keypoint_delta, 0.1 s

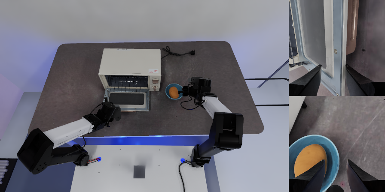R 248 825 528, -27 68 68, 96 22 16, 31. L -212 854 416, 1 70 72, -2 72 -70, 35. Camera 917, -1 86 50, 100 1 0

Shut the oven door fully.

R499497501500497501491496501 L500467510498493506497503495
